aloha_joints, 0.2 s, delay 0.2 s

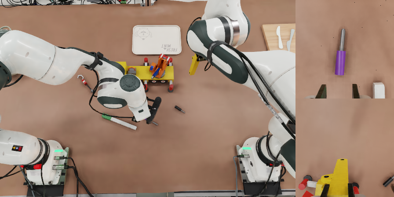R joints -44 -30 74 -127 32 115 94, 401 -217 263, 1 0 -100, -99 -15 -1, 27. L joints -9 24 -55 -137 33 150 24, 185 48 72, -5 -8 -100, -91 41 1, 38. Camera -86 10 1033, 35 1 -94, -1 -100 -1
[-0.157, 0.427, -0.966, -2.387, 0.577, 2.617, 0.416, 0.42, -0.770, -0.527, 1.293, -2.211, 0.562, 2.002, 1.649, 0.30]

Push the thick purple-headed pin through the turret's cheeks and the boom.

[-0.197, 0.470, -0.944, -2.339, 0.628, 2.575, 0.493, 0.42, -0.768, -0.523, 1.290, -2.214, 0.563, 2.001, 1.646, 0.00]
